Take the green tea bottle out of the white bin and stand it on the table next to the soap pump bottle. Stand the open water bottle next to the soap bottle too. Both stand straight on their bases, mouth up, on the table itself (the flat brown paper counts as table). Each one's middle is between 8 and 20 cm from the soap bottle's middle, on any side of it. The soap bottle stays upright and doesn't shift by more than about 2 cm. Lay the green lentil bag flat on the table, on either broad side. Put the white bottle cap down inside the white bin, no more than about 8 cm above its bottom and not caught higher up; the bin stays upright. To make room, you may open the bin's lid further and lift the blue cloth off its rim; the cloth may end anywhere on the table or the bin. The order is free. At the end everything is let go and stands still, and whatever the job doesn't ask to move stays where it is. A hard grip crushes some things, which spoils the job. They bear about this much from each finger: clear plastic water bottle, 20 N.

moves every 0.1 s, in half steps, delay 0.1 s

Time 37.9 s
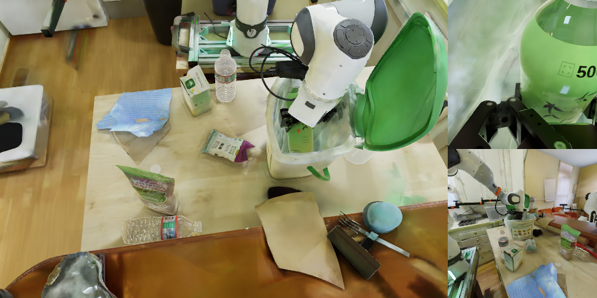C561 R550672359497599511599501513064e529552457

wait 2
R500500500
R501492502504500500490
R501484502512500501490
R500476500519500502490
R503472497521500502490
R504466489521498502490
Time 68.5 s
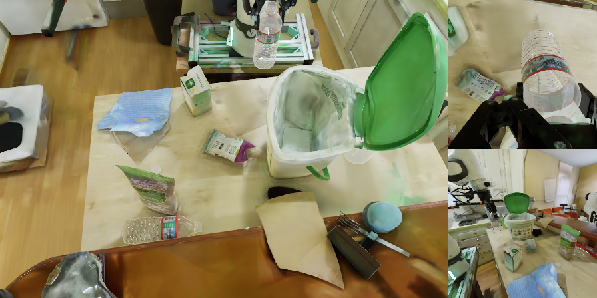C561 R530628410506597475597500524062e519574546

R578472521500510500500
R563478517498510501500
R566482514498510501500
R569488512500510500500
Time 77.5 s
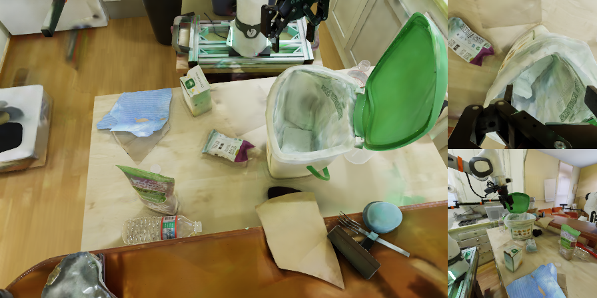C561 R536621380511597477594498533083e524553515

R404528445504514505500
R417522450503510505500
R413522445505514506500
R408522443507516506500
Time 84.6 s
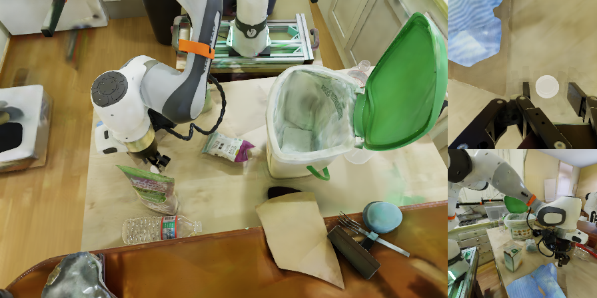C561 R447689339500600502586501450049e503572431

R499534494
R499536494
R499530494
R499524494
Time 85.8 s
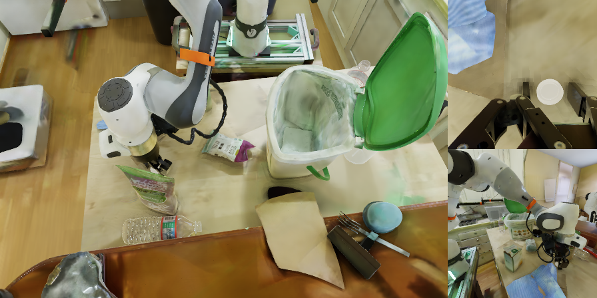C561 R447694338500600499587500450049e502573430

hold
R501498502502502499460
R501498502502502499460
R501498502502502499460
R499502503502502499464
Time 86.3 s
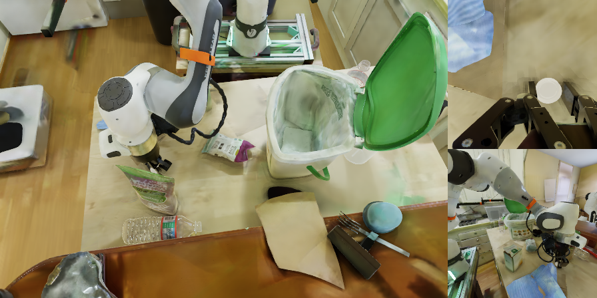C561 R447694338500600499587500450028e502573430

R500502504502502499472
R501502502502502499472
R501502502502502499472
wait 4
R501458502
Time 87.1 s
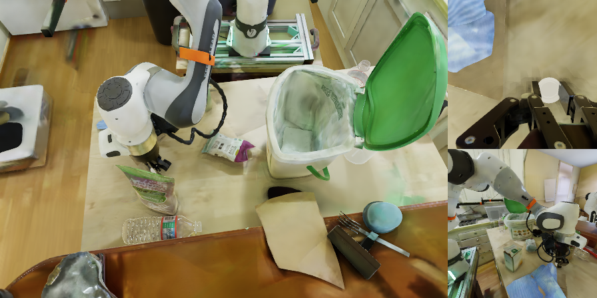C561 R447694338500600499586500449028e502573430

R501412502
R497368499
R495336498
R494368501
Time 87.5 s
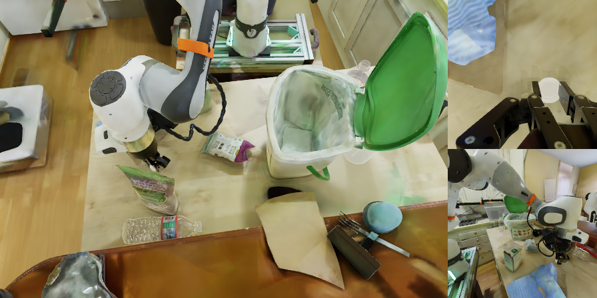C561 R448682338502600500586498449028e503570433

R494414505
R494462505501498506490
R491490504502498508490
R490498502503498507490
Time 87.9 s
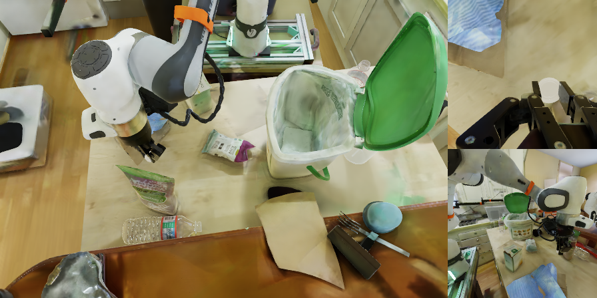C561 R448672338503600499586497449028e504567437

R490496502502498508490
R492496502501498506490
R494496501
R496496500
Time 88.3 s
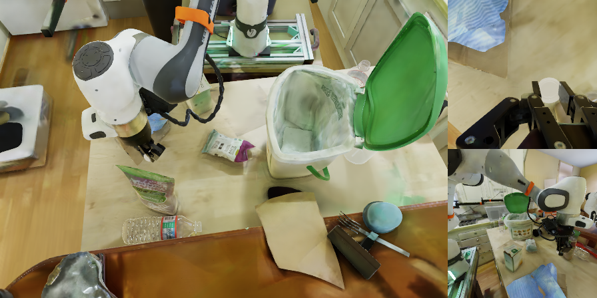C561 R448672339501600500586499449028e504567437

R497496497
R498496496
R498496496
hold
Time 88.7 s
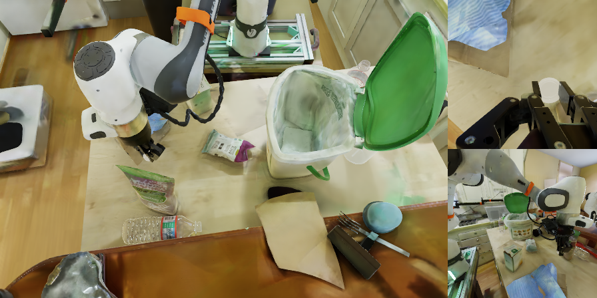C561 R447672338500600500586500449028e505567437

hold
hold
hold
hold
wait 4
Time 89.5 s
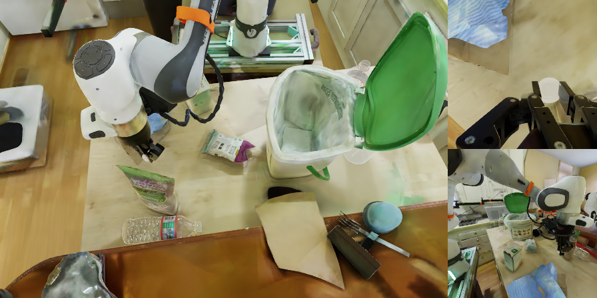C561 R447671338500600500586500449028e505566438

R533466514
R562430524
R596406537
R622392549504498498490
R636396561507492497490
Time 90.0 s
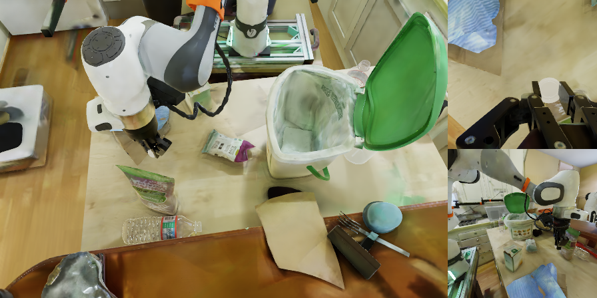C561 R456662339499600499586500450028e509561443

R638404564511486495490
R637410562513482494490
R633416560515478495490
R633416549515476495490
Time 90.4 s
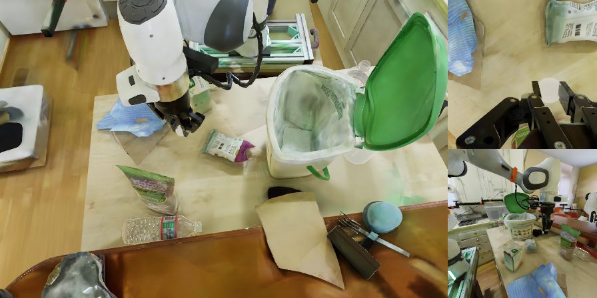C561 R477647347501600503590500457028e516554455

R633416540515476495490
R632414527515476495490
R631412517515476495490
R628410496516476497490
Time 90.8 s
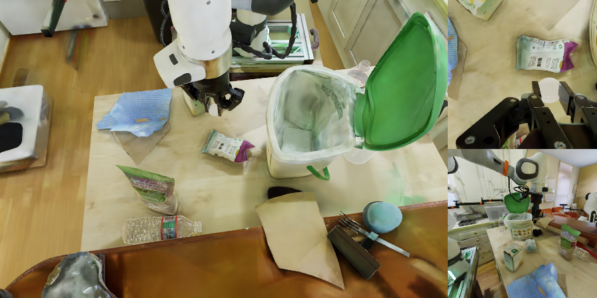C561 R498635352503599510595500469028e520551461

R627408479516474497490
R613422468516478497490
R598436459515480495490
R585452454515482495490
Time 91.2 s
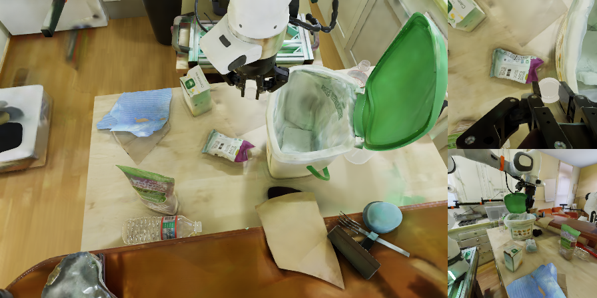C561 R516622352503599516598501480028e523551460

R561470456514488496490
R567480458513488494490
R577486458513486494490
R592486460513484494490
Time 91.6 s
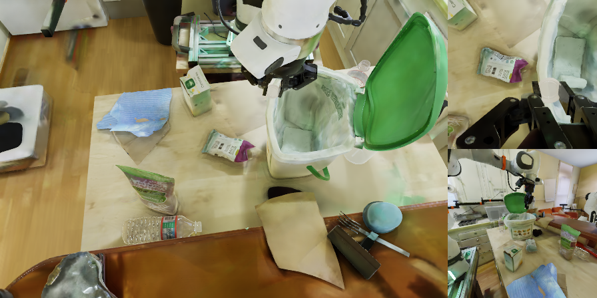C561 R525619348502598520599501487028e525554454

R578488464510488493490
R581504469508492494490
R580518474508494494490
R590530476508494494490
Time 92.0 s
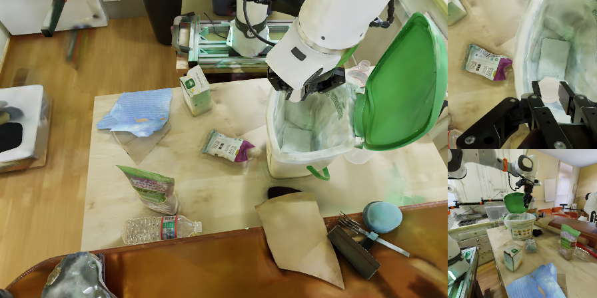C561 R537619345501597522600501492028e527556448

R577526480508496494490
R562544487506498493490
R548562493506500493490
R539574498503500492490
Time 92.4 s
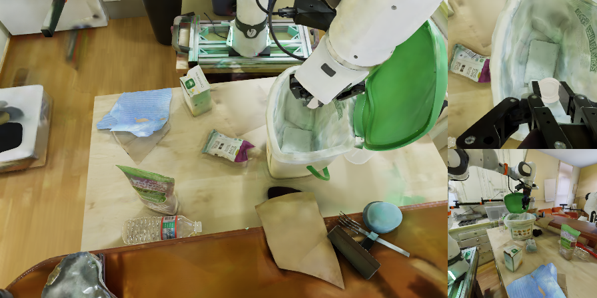C561 R545624345500597525600502494028e529558445

R532590507503500492490
R527596516501500493490
R523588520501502493490
R521586526500502491490
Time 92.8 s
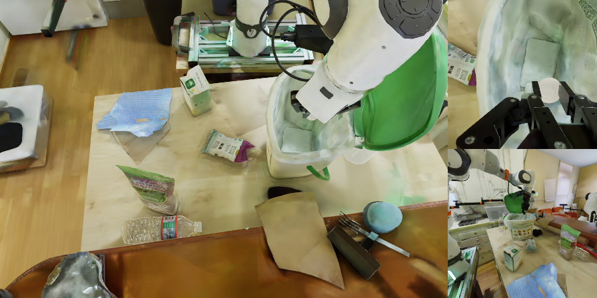C561 R547638346500597526600502495028e530558445

R518584529500502491490
R518576529500502491490
R519578531498502492490
R519582531498502492490
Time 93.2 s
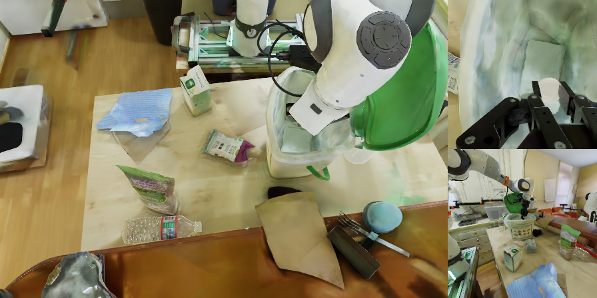C561 R548651349500597526600502495028e530557446

R521576530498502492490
R521578530500502491490
R520576528500502491490
R519572527499502494490
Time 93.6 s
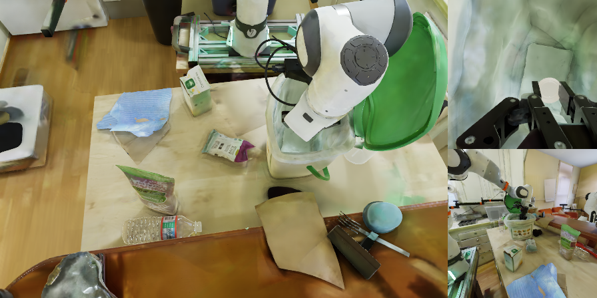C561 R548663353500597526600501495028e530557447

R519550518499502494490
R519542513499502494490
R519536509499502494490
R518534505499502494490
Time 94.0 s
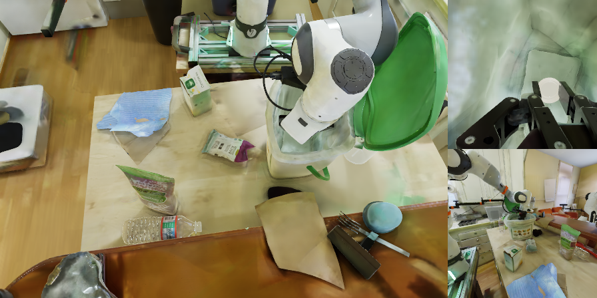C561 R549671356500597526600501495028e530557447

R518532505499502494490
R517528503501502493490
R518526501501502493490
R517524499501502493490
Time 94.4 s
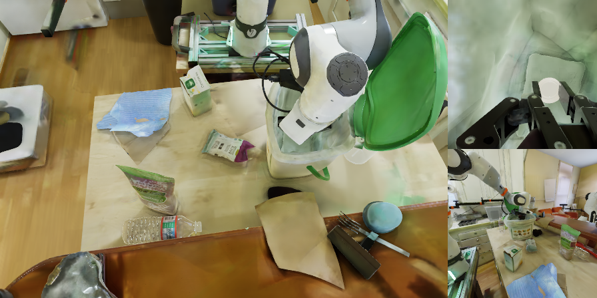C561 R549675358500597526600501495028e530557447

R518524496499502494490
R518526496501502493490
R518522496501502493490
R519516493501502493490
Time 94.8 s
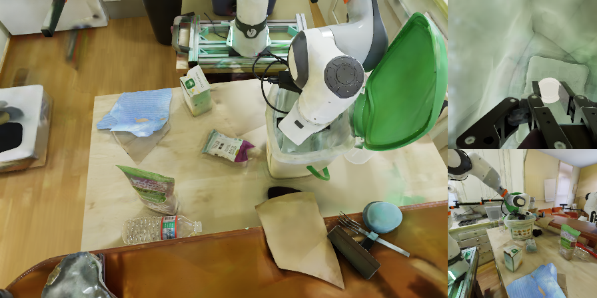C561 R549678359500597526600501495028e530557446

R518510492501502493490
R517506490499502494490
R517506490499502494490
R515506491499502494514
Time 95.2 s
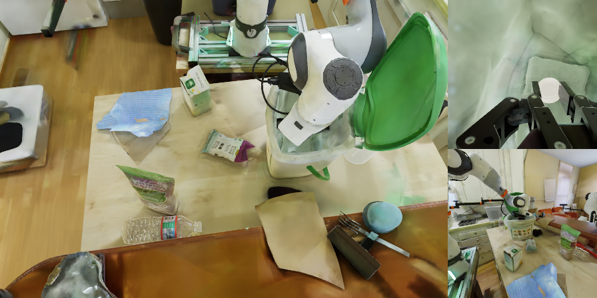C561 R550679358501597525600500495028e530558446

R510504493500502496511
R506502493501500497511
R501500493
R499498494
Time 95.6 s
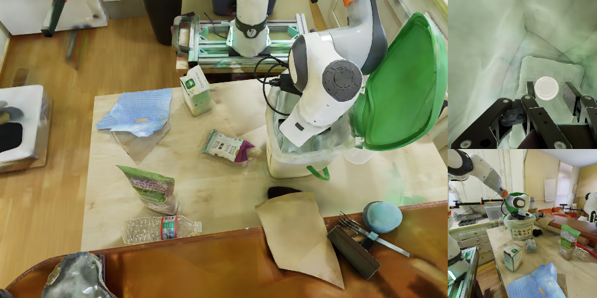C561 R551680358503597526600499494040e530558445

R499496494
R498496496
hold
hold
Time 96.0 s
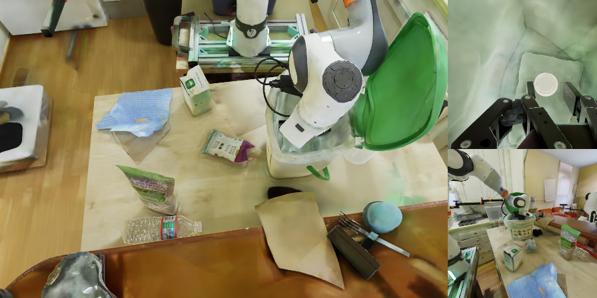C561 R551679357503597525600498494040e530558445

R500500504
R500500504
R500498504
R498498505
R499498503
hold
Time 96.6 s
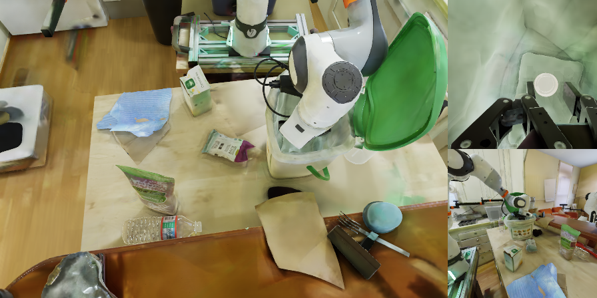C561 R551679357503597526600498495040e530558445

hold
hold
R498456490
R496412478
R495372465
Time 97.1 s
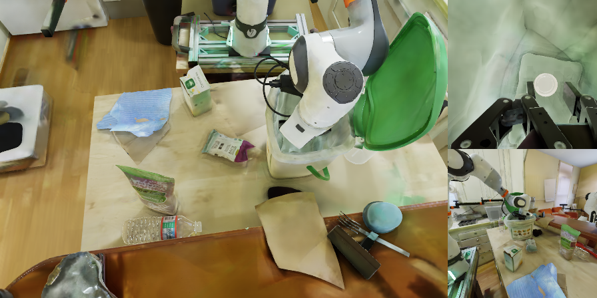C561 R551676356503596527600499495040e530558445

R493348461
R493342461
R492344464
R493352461
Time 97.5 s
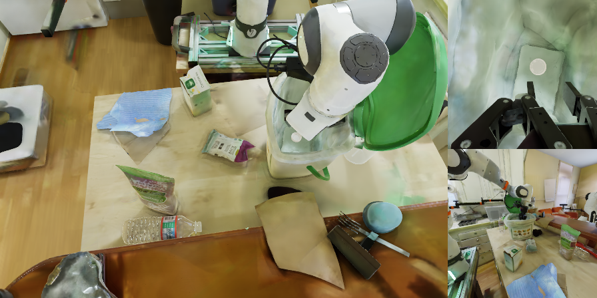C561 R550653351503596526600498495040e529557447

R492356459
R489362457498508501500
R484366452499514503500
R464386451498530505514
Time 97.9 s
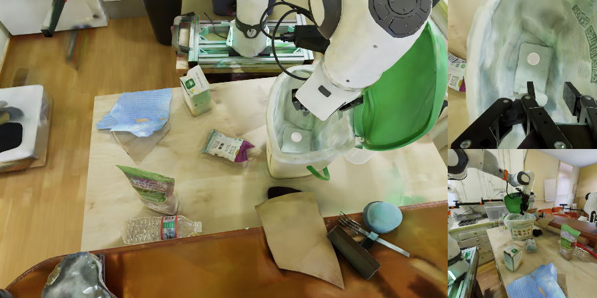C561 R549630347504597525600498494040e529557447

R446402446497542508514
R426420446495552509512
R414430447495556509500
R413442450497554508500
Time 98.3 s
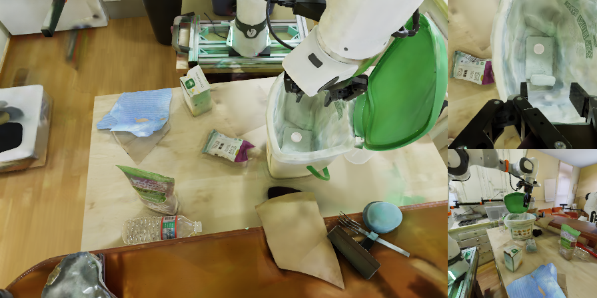C561 R539615341505597522597501474054e527559443

R415452454497552508500
R431466459496544506500
R432474459496544506500
R429478460497544508500
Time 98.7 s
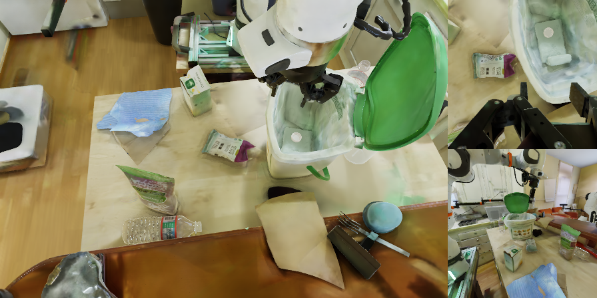C561 R526608337507598519589502454054e524561440

R433480465497540508500
R426484464497542508500
R421488462496544506500
R428492463496540506500
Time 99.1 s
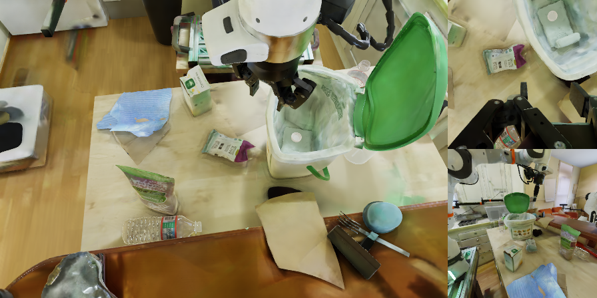C561 R515605334508598517578504438054e521564436

R423496463496542506500
R419498463495544509500
R426500464497540508500
R421504464497542508500
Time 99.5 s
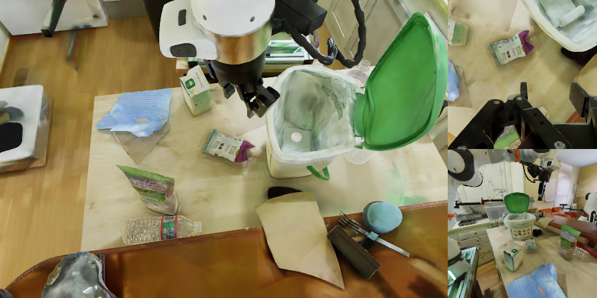C561 R502604330508599514566505425054e517568432

R419508463494544507500
R425510462494540507500
R421514464494542507500e470548459
R418516461495544509500
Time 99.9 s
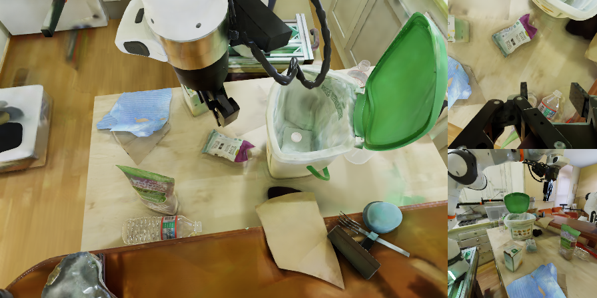C561 R491605327508599511551505414054e512572428

R426518464495540509500
R423526463495540509500
R421532462495542509500
R429530465495540509500
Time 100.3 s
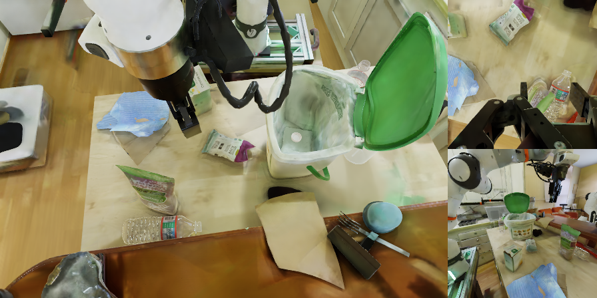C561 R479609324507599508534505406054e507578424

R424536465495542509500
R424542465493544510500
R431540466493540510500e475542479
R430546464494542511500e482526489
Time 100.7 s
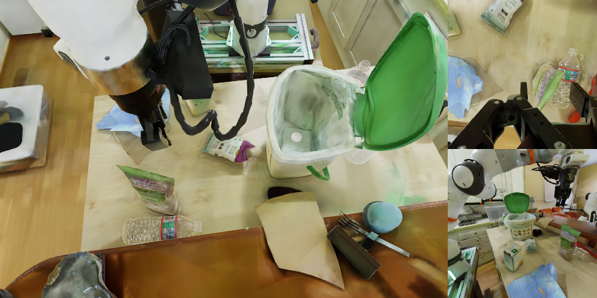C561 R468614321506600506516505401054e502584421

R435548464494540511500e485520491
R438548465492540512500e489514494
R449536471494530511500e497506497
R461534478496526511500e510486507
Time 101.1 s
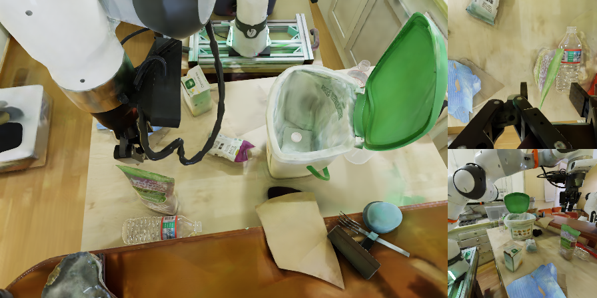C561 R459621318505600503500503400054e499587420

R472532482495524509500
R477532484495522509500e520468515
R483532488497520508500
R491524495498518505500
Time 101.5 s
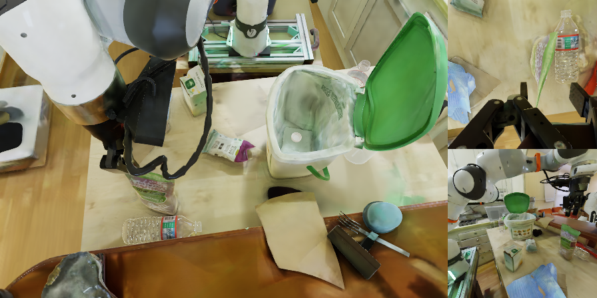C561 R455626316502600502492502400054e499587420

R495518498498518505500
R496514500497516503500
R496512500497516503500
R496514500497516503500
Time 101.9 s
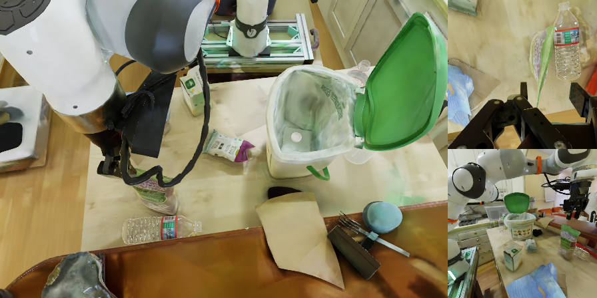C561 R453629316502600502487502401054e500586420

R497510499497514503500
R500506500497510503500
R503500501497508503500
R504498500497508503500
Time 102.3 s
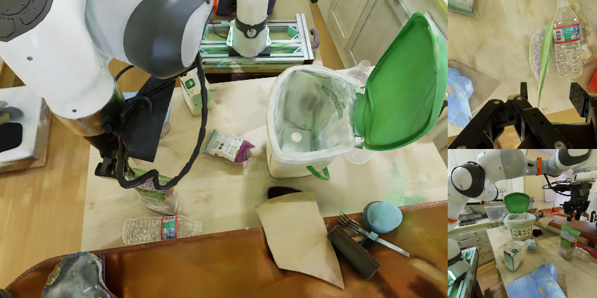C561 R452631315502600501484502401054e500585421

R504496500497508503500
R504498500497506503500
R506502504
R506510508
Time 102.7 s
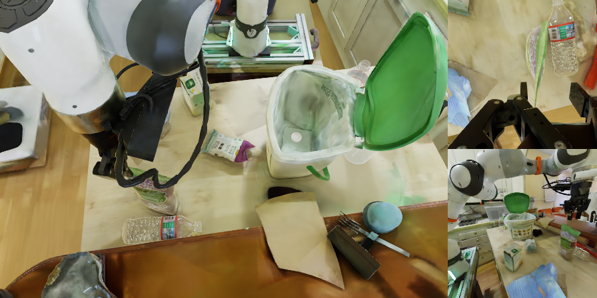C561 R453628314499600499482499402054e501584422

R502518510
R499520507
R497516503
R497508499
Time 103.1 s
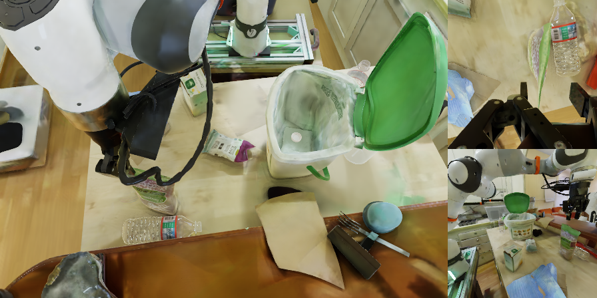C561 R453630316500600500481500402054e502581423

hold
R500496496
R500496496
R499526494500506500500
R500550491501510502500
